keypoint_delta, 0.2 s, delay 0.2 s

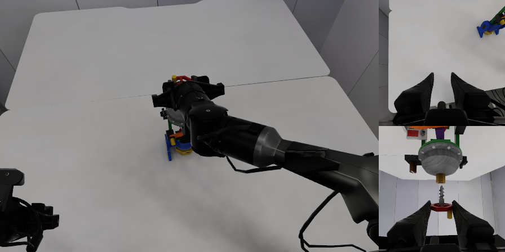R -16 417 432, -20 42 89, -97 0 -22, 44. L -295 512 176, 0 87 50, 100 0 -1, 36. Camera 688, 0 80 60, 100 0 0

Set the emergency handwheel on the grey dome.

R502504502458501489544501509 L500500500504500500495500501
